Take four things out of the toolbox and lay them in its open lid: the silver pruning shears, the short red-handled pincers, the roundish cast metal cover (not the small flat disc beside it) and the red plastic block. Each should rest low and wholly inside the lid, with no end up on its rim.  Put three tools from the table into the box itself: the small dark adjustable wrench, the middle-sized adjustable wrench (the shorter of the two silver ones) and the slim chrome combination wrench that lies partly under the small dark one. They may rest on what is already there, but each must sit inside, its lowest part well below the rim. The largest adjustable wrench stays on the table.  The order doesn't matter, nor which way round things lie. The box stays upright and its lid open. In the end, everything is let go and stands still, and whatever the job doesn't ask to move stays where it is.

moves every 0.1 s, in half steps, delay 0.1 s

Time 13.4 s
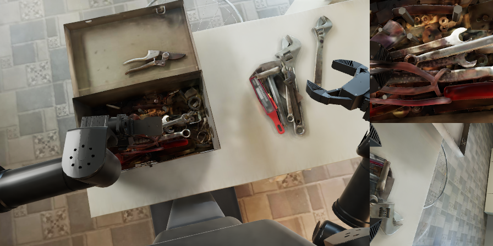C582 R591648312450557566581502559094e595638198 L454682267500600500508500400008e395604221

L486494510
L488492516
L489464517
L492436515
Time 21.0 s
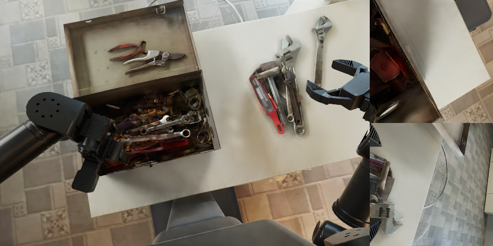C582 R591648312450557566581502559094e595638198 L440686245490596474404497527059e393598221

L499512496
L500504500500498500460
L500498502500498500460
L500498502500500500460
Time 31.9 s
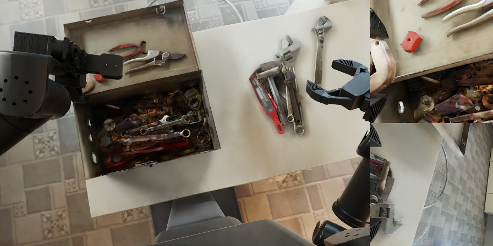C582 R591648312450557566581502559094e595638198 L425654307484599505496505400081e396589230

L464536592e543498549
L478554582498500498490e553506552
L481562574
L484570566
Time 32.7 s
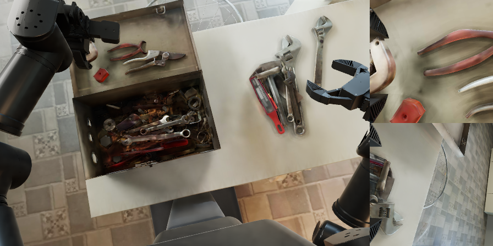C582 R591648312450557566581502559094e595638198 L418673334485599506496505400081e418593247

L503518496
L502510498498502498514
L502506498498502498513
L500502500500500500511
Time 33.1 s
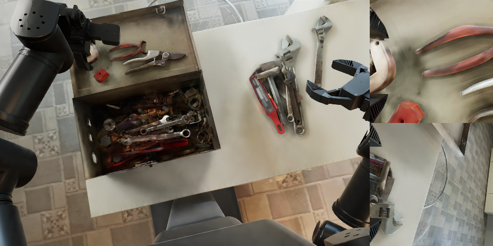C582 R591648312450557566581502559094e595638198 L418676334485599505496504400084e419594248

L502502498500500500506
hold
hold
hold
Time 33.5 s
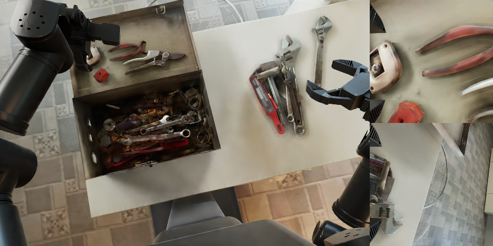C582 R591648312450557566581502559094e595638198 L418676334485599505496504400093e419593248

R500502500501494490500 L502490498
R502504498503488480500 L504478499
R505512497505472462492 L505448495
R505516495508460447492 L504422488
R507524493507450440486 L486406472502506500500
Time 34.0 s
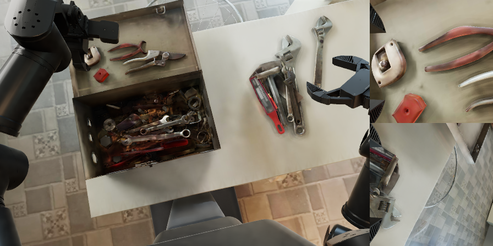C582 R592649312455566560566479573090e604633197 L418667332485599504497503400093e413590245

R505526491507446438489 L472404456500510500500
R509528491505442440486 L462420444498520498500
R507528491502438444491e578428521 L464436440497532495500
R511530492502436446487 L459460433493544495500
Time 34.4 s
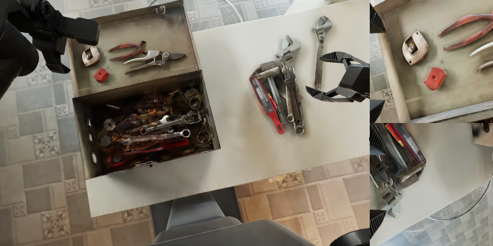C582 R593653312463579548522457588076e617622198 L412652322487599504485502401093e400584236

R511532492500434447491 L459472433493554495500
R511532494499432453487 L455480431493556493500
R511530495496430455491 L455482433493558493500
R515532494494430459487 L453482433495556493500
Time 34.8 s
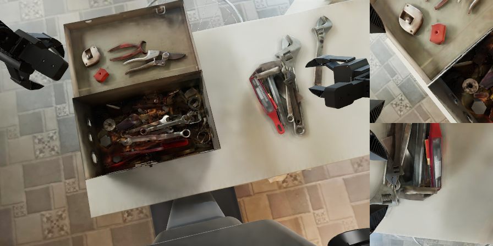C582 R594659310476592531453461580061e631604210 L403647306493600502442497418093e389579224

R513532496493428463490 L453482433495556491500
R515532496493426465486 L456486439497550493500
R511532495490426468490 L461488448497542493500
R515520496493458481494 L478492473499522496500
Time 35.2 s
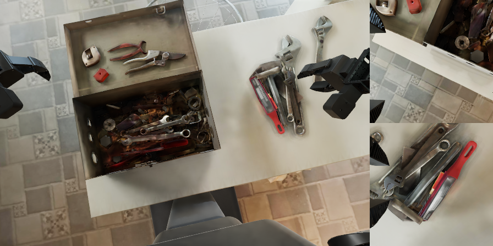C582 R593665310484597518412478542046e634581229 L394644292499600500416499446093e386577219

R538518487491462477491 L486496488500510498500
R512524490492464487492 L497498493500508500500
R511528492489444478494 L493496491500508500500
R510538485485436480492 L495498493500506500500
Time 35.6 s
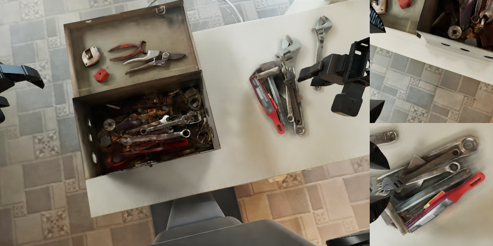C582 R597667310491599511402489519038e628557246 L393643291500600500413500451093e386577219

R507530495486438482494 L494500497
R507524495490458488494
R503514496493474495500
R502506498496488497500
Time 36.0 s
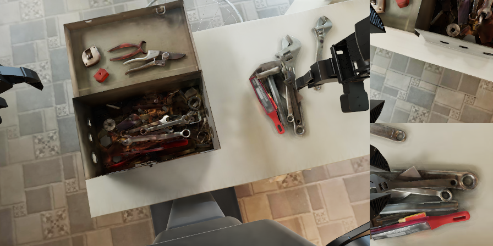C582 R598673308499600501402500480031e617552260 L392643290500600500412500452093e386577218

hold
hold
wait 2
R500508500
R498518500
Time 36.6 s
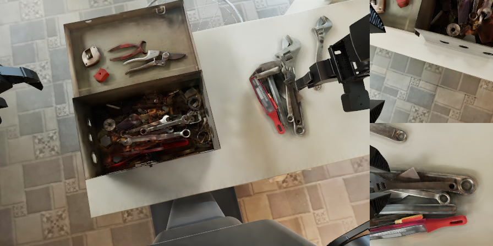C582 R598674308500600500402500479031e616553261 L392643290500600500412500452093e386577218

R494538499
R492554497500502500500
R495556495
R497550495
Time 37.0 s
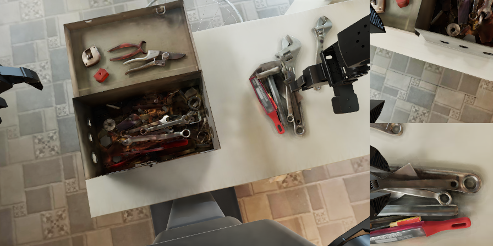C582 R597683308500600500402500480031e614557264 L392643290500600500412500452093e386577218

R498536498
R500526498
R500516502
R500510502
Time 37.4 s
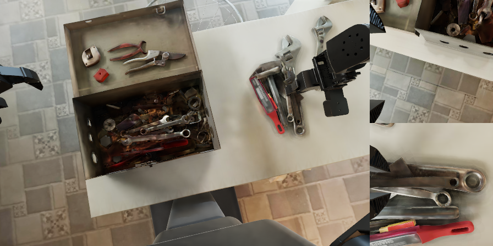C582 R597689307500600500402500480031e612560266 L392643290500600500412500452093e386577218

R500504502500500500470
R502500502500500500470
R500500502502500500480
R500500500502500500485
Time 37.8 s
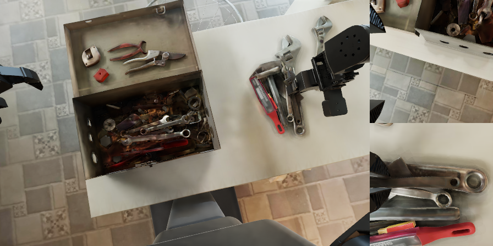C582 R597689308500600500402500480016e612561267 L392643290500600500412500452093e386577218

R500500500500500500485
R500500500500500500485
R500492500
R500484500
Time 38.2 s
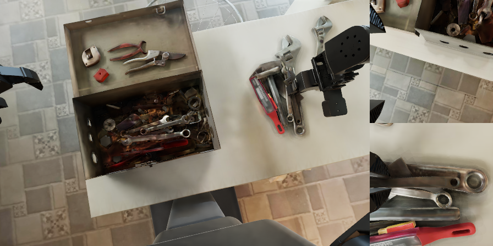C582 R597689307501600500402501480016e612560266 L392643290500600500412500452093e386577218

R498458502
R497436504
R495442507
R497458506
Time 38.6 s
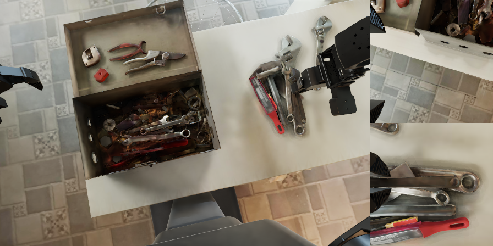C582 R597679308501600500402501480016e615556263 L392643290500600500412500452093e386577218

R498480500
R498492502
hold
hold
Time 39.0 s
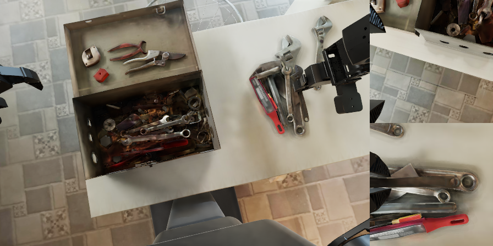C582 R597677308501600500402501480016e616554261 L392643290500600500412500452093e386577218

hold
R490486499502506502490
R482472499501512504490
R464440501505524509490
R451414501508534511490
R434404498508536513490
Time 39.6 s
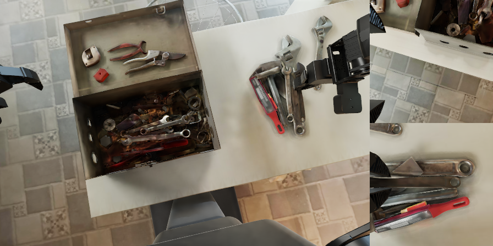C582 R590666307496600503400496498016e621553255 L392643290500600500412500452093e386577218

R425406499508538515490
R412426495508534515490
R400448492506532513490
R385472483502526512490
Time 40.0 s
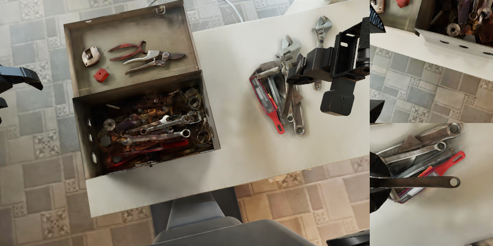C582 R573651306489599509404487526016e627552247 L392643290500600500412500452093e386577218

R377486482502522512490
R376498476501520510490
R372502473501520510490
R372502473501520510490
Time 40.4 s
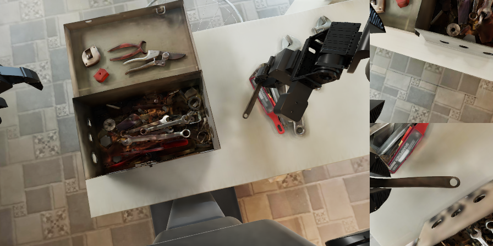C582 R548649303482597514412478543016e622549253 L392643290500600500412500452093e386577218

R372500473501520510490
R372500475501520510490
R372502475501520510490
R374502476501520510490
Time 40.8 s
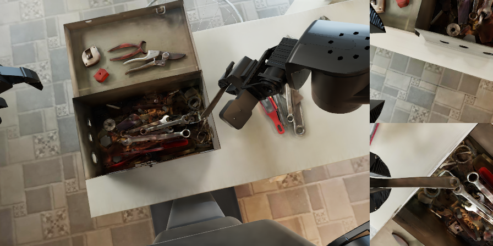C582 R522649299478596518423472558016e606547266 L392643290500600500412500452093e386577218

R372502477498518512490
R385514483498520514490
R402528494500522514490
R431554500498524514490
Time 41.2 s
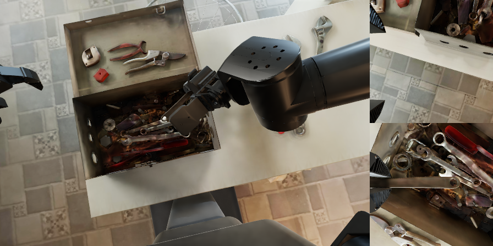C582 R500652296473594521436466569016e589555278 L392643290500600500412500452093e386577218

R449572507498524514490
R470590514496526514490
R476596515496526516490
R484600516494526513490
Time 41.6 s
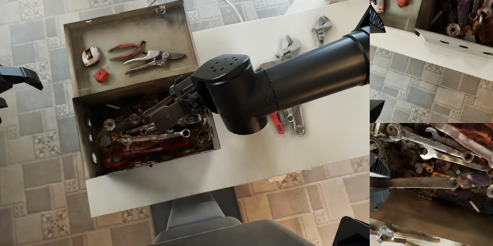C582 R492666298467591525452461578016e582570282 L392643290500600500412500452093e386577218

R482598514494524513490
R489570508497514510490
R498546502497506504490
R497522504
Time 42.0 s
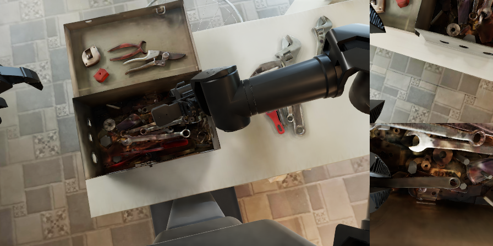C582 R489683300464589526466461585016e580585281 L392643290500600500412500452093e386577218

R498514502
R498506502502500500514
R498502500502500500513
R500500500500500500511
